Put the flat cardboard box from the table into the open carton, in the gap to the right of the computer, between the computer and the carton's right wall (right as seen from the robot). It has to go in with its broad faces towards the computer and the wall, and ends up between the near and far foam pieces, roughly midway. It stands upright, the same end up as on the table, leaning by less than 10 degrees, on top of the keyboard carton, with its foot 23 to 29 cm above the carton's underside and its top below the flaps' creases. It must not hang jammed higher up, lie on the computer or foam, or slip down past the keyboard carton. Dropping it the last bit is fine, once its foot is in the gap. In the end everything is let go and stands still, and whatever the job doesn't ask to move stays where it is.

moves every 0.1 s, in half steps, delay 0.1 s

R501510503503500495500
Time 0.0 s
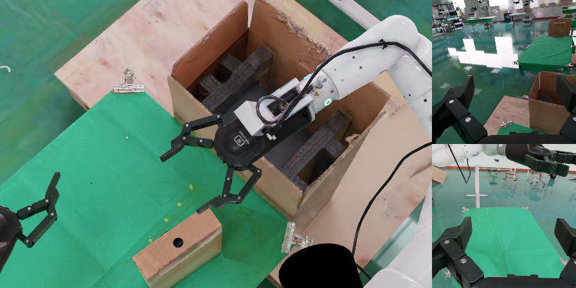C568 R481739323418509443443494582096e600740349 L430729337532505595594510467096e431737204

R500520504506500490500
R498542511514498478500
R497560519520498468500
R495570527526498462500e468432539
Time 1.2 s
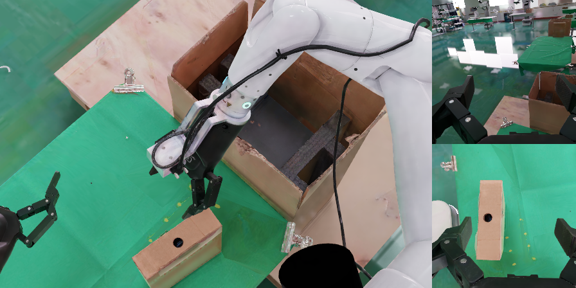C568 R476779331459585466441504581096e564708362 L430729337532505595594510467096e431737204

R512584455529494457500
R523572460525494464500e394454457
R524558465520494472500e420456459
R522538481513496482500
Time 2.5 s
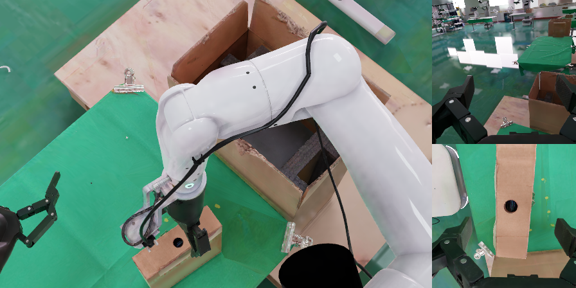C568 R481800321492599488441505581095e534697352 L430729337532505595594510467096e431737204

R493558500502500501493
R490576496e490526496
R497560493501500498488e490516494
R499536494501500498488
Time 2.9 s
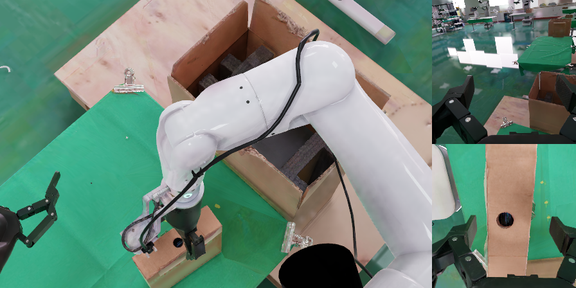C568 R480812321491599489441504581085e533701352 L430729337532505595594510467096e431737204

R495518497502500501460
R498508499500500500460
R500502500500500500460
R500502500500500500460
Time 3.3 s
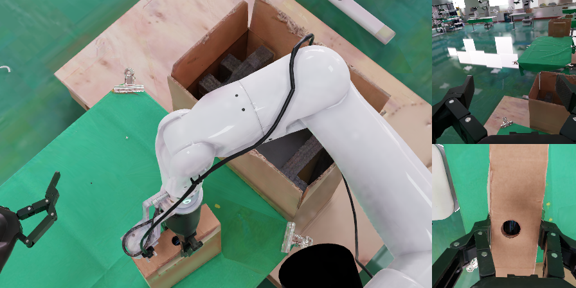C568 R479815320491599489441504581048e532703351 L430729337532505595594510467096e431737204

R500502500500500500460
R498502499500500500460
R498502499500500500460
R500492500
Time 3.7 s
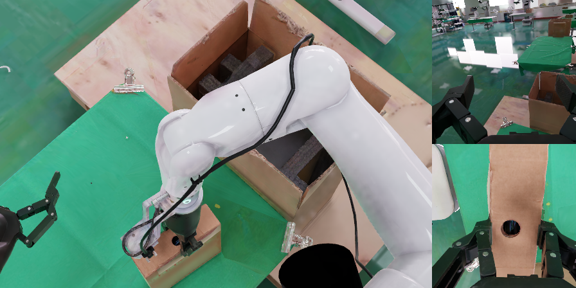C568 R479815320491599489441504581046e532702351 L430729337532505595594510467096e431737204

R500482500
R498454503
R497432505
R496404518501510503490
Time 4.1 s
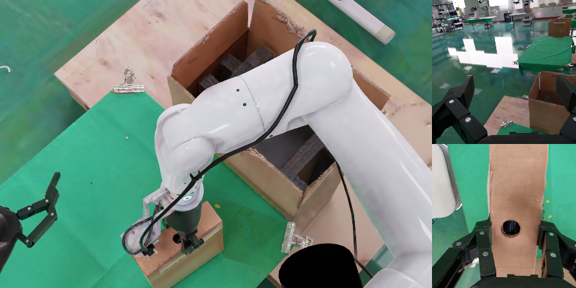C568 R480809321492599489441504580046e533698351 L430729337532505595594510467096e431737204

R502386527499518502490
R506378544501538503490e542400498
R512380552501556503490e552394492
R520388567502572504490
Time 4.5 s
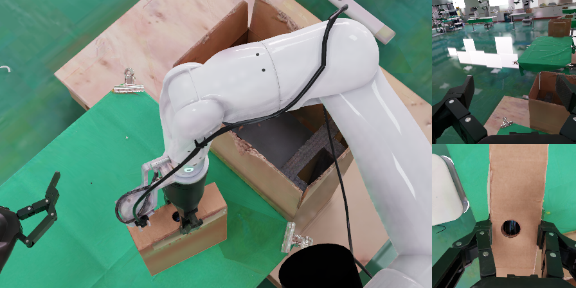C568 R481786327489599491459504591046e539682351 L430729337532505595594510467096e431737204

R525396573502580504490
R532410577504580505490
R535418579505582503490e555426476
R546430585503580502490e551432471
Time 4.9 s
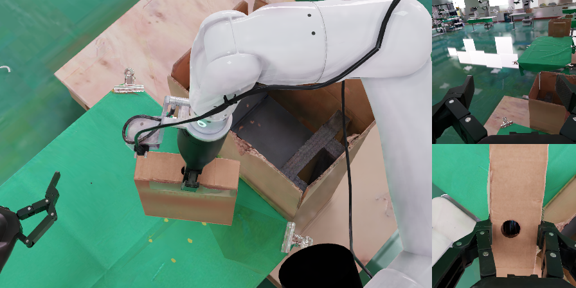C568 R487766342485599501517502598046e550667349 L430729337532505595594510467096e431737204

R548434594503578502490
R551452588503560502490
R551468577502544501490
R543482563502528501490e529482492
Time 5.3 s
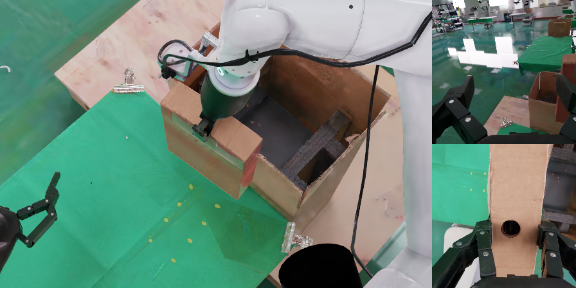C568 R497755359486599510562500578046e559658345 L430729337532505595594510467096e431737204

R535490553502516501490e524484492
R522494533500508500490
R512496522
R506498509
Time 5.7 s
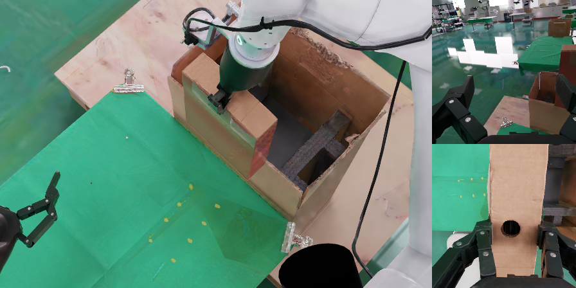C568 R504753369488598512570500571046e563656344 L430729337532505595594510467096e431737204

R502500504e506494494
Re506492494
hold
hold
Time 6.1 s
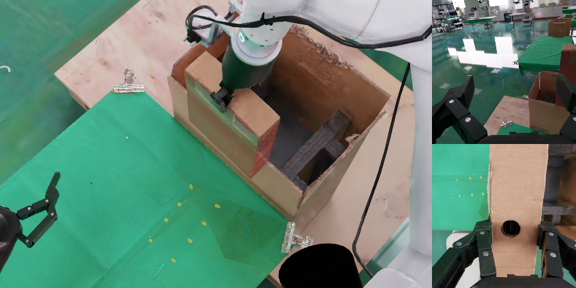C568 R505754369488599512570500571046e563655344 L430729337532505595594510467096e431737204

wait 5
R507500507
R515500514
R534502536
R548504551
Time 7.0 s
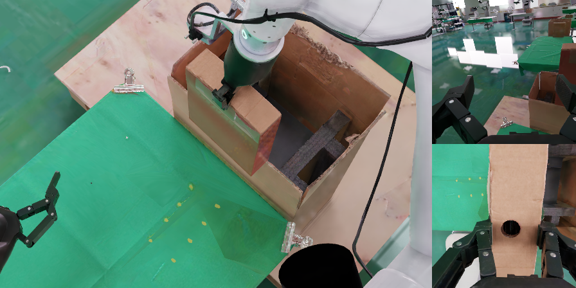C568 R506753372488598512569500572046e564656344 L430729337532505595594510467096e431737204

R568512573e541510514
R579520585e540516516
R583528594501504498490
R581538593
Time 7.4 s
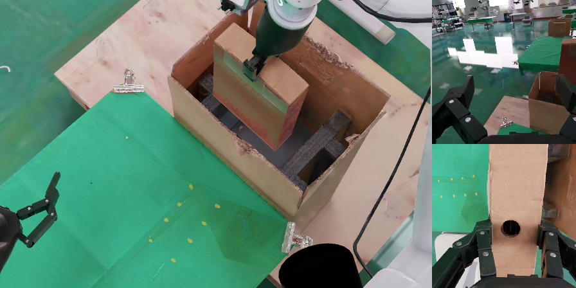C568 R519755387488598513569499572046e571659348 L430729337532505595594510467096e431737204

R580552590499502497490
R579562589500504496490
R570578584
R564588578500502496490
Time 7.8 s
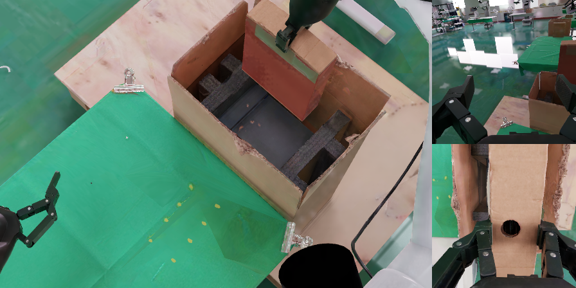C568 R534766407489598514569497573046e573669354 L430729337532505595594510467096e431737204

R555602563
R541608552
R528604531
R519598519e510546514
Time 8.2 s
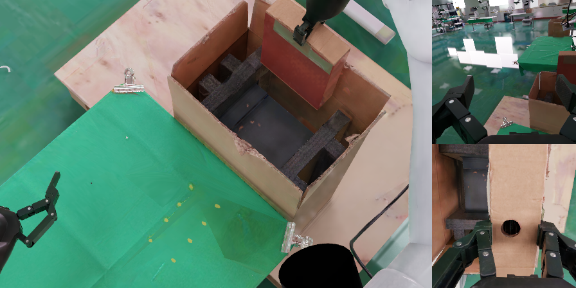C568 R544786420491599515569495572046e571682360 L430729337532505595594510467096e431737204

R510584506501500498490
R511572505e520524506
R508562503
R508558505502502497490
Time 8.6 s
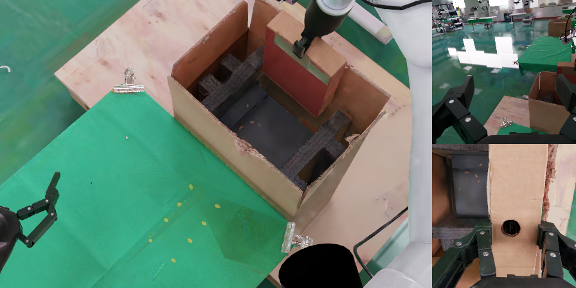C568 R546802422492598516569494572046e573690362 L430729337532505595594510467096e431737204

R506556501
R508554503
R510552504501500498490
R503550502
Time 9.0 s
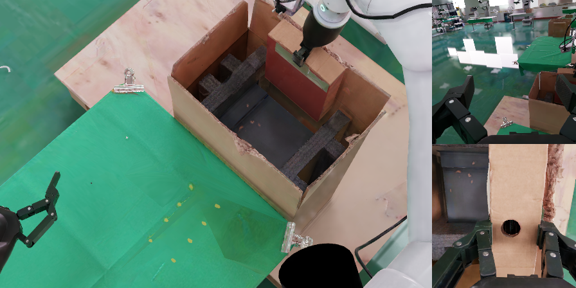C568 R547813424494598517569492572046e573696363 L430729337532505595594510467096e431737204

R504550500
R504550500501500498490
R500548500
R501548498
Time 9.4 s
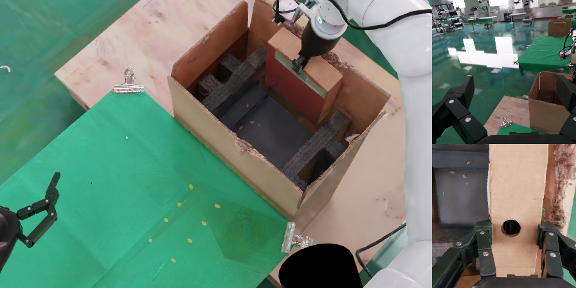C568 R548823425494598518569491572046e573701363 L430729337532505595594510467096e431737204

R501548498
R499548497
R497548493
R495548492501500498490
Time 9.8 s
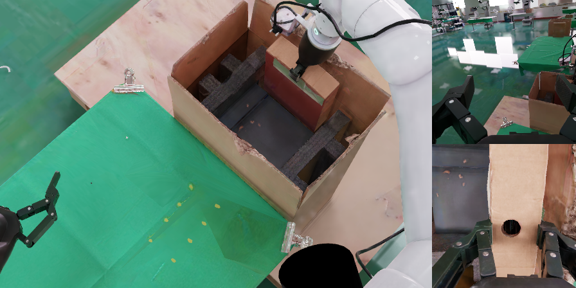C568 R548832425495598518569490572046e571707363 L430729337532505595594510467096e431737204

R494536491
R494526491
R502514497
R502506497
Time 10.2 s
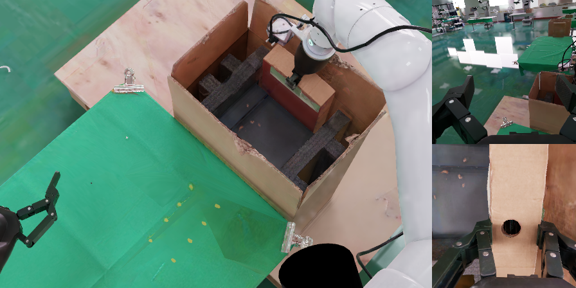C568 R547838423495598519569490572046e569711363 L430729337532505595594510467096e431737204

hold
hold
hold
hold
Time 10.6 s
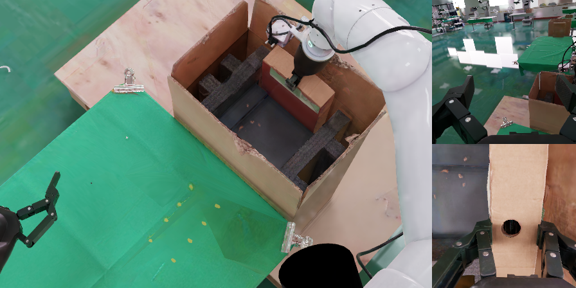C568 R546839423495598519569490572046e569711363 L430729337532505595594510467096e431737204

R500500500500502500521
R500500500500500500521
R500500500498500499517
R500500500498500499505
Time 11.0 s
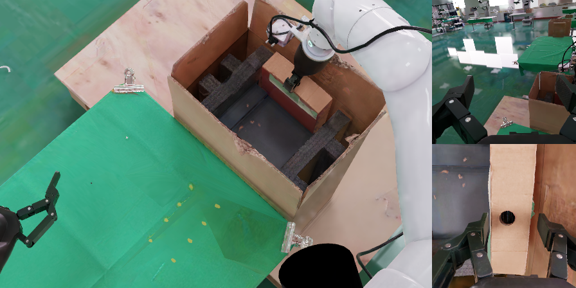C568 R547838424495598519569489571063e569712363 L430729337532505595594510467096e431737204

R497504493
R497504493
R499504494
R499490494
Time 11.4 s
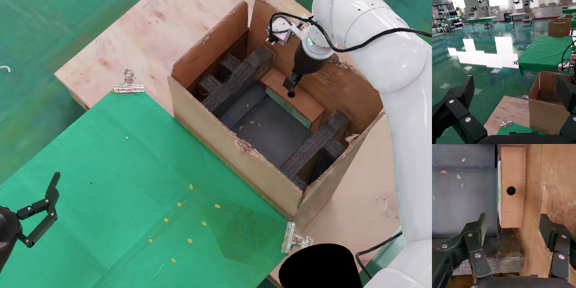C568 R547838424496598519569490571065e568712363 L430729337532505595594510467096e431737204

R498476492
R498442492
R497416486
R492398483
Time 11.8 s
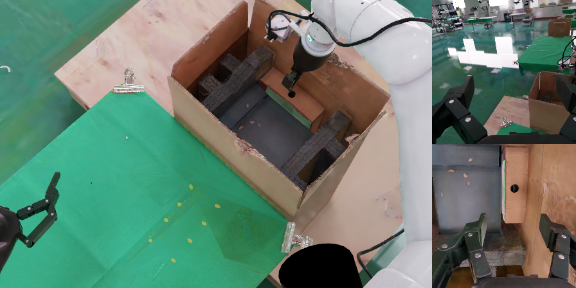C568 R545830421495598518569490571065e571704363 L430729337532505595594510467096e431737204

R492392479499500502500
R493406481
R495422485
R499450487
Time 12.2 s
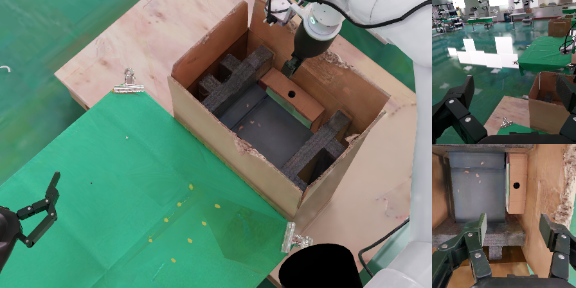C568 R543810418494598518569491571065e576690362 L430729337532505595594510467096e431737204

R499468494
R503488495
hold
R504502498
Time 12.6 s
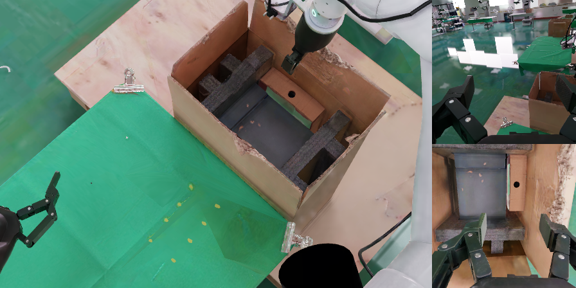C568 R542804417494598518570491571065e577685361 L430729337532505595594510467096e431737204

R504502498
hold
hold
hold
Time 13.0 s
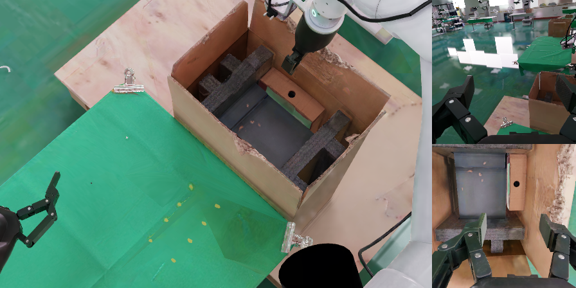C568 R542804417494598518570491571065e577685361 L430729337532505595594510467096e431737204

hold
hold
hold
hold
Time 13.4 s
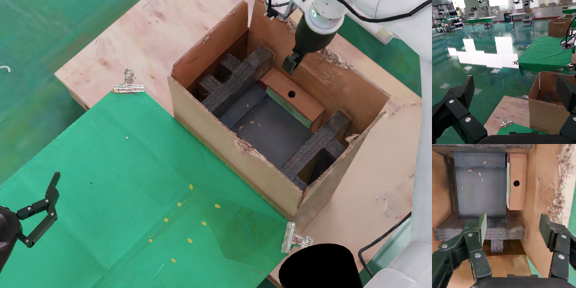C568 R543804417494598518569491571065e577685361 L430729337532505595594510467096e431737204

hold
hold
hold
hold
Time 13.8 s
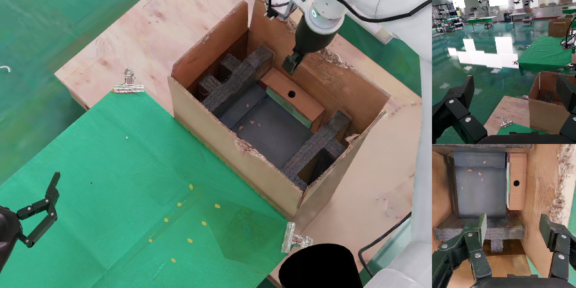C568 R543804417494598518569491571065e577685361 L430729337532505595594510467096e431737204

hold
hold
hold
hold
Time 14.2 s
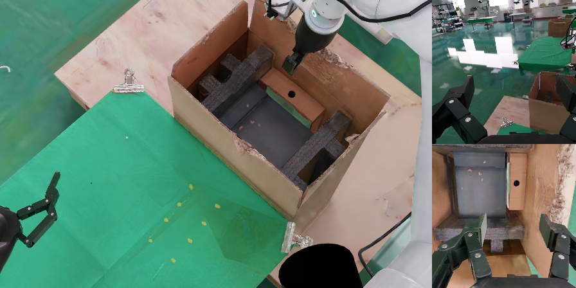C568 R543804417494598518569491571065e577685361 L430729337532505595594510467096e431737204

done
